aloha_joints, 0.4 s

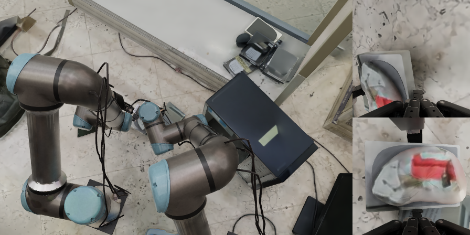R joints 131 -43 103 -157 -95 141, 413 214 65, 15 0 -99, 97 -18 15, 0. L joints 99 -45 132 -182 -122 22, 436 337 58, 15 -52 -84, 29 84 -46, 0. Camera 69 1 1436, 28 10 -96, 34 -94 0
[1.720, -0.779, 2.299, -3.169, -2.137, 0.386, 0.00, 2.279, -0.752, 1.806, -2.742, -1.663, 2.453, 0.00]

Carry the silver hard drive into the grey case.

[1.638, -0.781, 2.332, -3.205, -2.145, 0.375, 0.00, 2.258, -0.798, 1.906, -2.813, -1.663, 2.498, 0.00]
